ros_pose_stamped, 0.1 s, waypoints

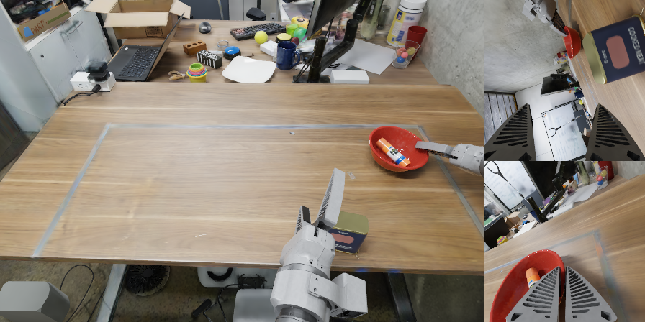R 751 -248 49, 79 35 -50, 7 -87 -49, 9. L 489 104 170, 95 -29 -8, 2 33 -94, 118. Camera 145 244 632, 68 2 -73, 2 -100 -1
right_pose: {position: {x: 0.7513, y: -0.2481, z: 0.0486}, orientation: {x: -0.862, y: 0.081, z: -0.438, w: 0.244}}
right_gripper: {position: 0.0087}
left_pose: {position: {x: 0.4891, y: 0.1038, z: 0.1700}, orientation: {x: -0.336, y: 0.653, z: -0.472, w: 0.488}}
left_gripper: {position: 0.1182}

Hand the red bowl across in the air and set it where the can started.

right_pose: {position: {x: 0.7513, y: -0.2461, z: 0.0546}, orientation: {x: -0.862, y: 0.076, z: -0.439, w: 0.241}}
right_gripper: {position: 0.0000}
left_pose: {position: {x: 0.5191, y: 0.1045, z: 0.1800}, orientation: {x: -0.508, y: 0.565, z: -0.553, w: 0.340}}
left_gripper: {position: 0.1005}
